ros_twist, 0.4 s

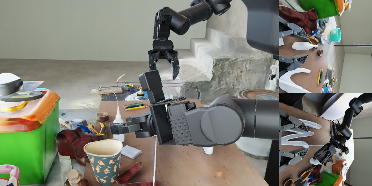R 271 -117 176, 4 85 -53, 100 -5 0, 55. L 413 29 71, 56 -74 -38, -80 -61 0, 55. Camera 399 690 399, -6 -94 -33, -100 6 1

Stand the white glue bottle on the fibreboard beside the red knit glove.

right_twist: {linear: {x: 0.000, y: 0.000, z: 0.000}, angular: {x: 0.00, y: 0.00, z: 0.00}}
right_gripper: {position: 0.056}
left_twist: {linear: {x: -0.002, y: 0.002, z: -0.001}, angular: {x: 0.01, y: 0.01, z: 0.00}}
left_gripper: {position: 0.056}
